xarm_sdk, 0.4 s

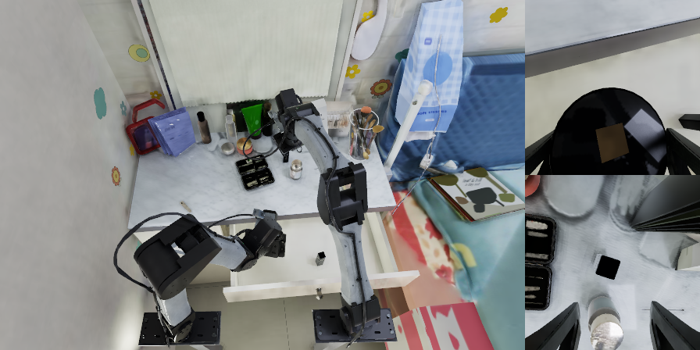R 525 -89 122, 38 0 -93, 45 -88 18, 54. L 258 -18 -14, 53 -33 -79, -26 -94 22, 80. Camera -131 -4 924, 56 1 -83, -1 -100 -2
right.set_servo_cartesian([524.5, -88.9, 121.7, 168.9, -19.2, 30.7])
right.set_gripper_position(470)
left.set_servo_cartesian([257.5, -18.3, -14.2, 164.6, -35.4, -6.6])
left.set_gripper_position(692)

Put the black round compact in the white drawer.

right.set_servo_cartesian([525.5, -88.8, 118.6, 167.7, -18.7, 31.1])
right.set_gripper_position(475)
left.set_servo_cartesian([252.9, -24.6, -65.1, 163.6, -37.3, -2.5])
left.set_gripper_position(570)
